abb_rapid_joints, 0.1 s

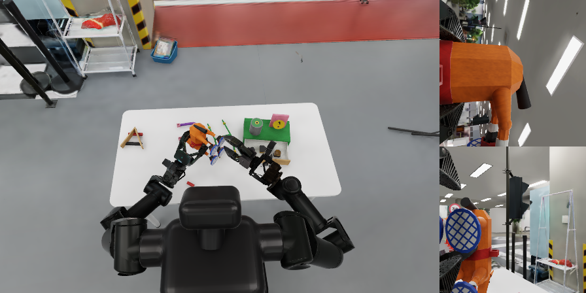R joints 3 -42 15 -124 -131 17 -9, 452 -41 313, 64 77 0, 0 0 -100, 87. L joints -21 32 -54 -78 35 -48 -2, 523 48 264, 71 -58 40, -63 -77 0, 72. Camera -96 -15 1280, 47 -2 -88, -3 -100 0
T_ROB_R: MoveAbsJ [2.8,-42.4,14.9,-124.0,-130.8,16.9,-9.2], vmax, fine, tool0;
T_ROB_R: g_MoveTo 87.5;
T_ROB_L: MoveAbsJ [-21.2,32.3,-54.5,-78.4,35.5,-48.0,-2.1], vmax, fine, tool0;
T_ROB_L: g_MoveTo 72.0;

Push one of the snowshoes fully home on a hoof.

T_ROB_R: MoveAbsJ [2.8,-42.4,15.1,-123.7,-130.7,17.0,-9.3], vmax, fine, tool0;
T_ROB_R: g_MoveTo 86.8;
T_ROB_L: MoveAbsJ [-21.2,32.3,-54.4,-78.6,35.7,-47.9,-2.0], vmax, fine, tool0;
T_ROB_L: g_MoveTo 30.8;
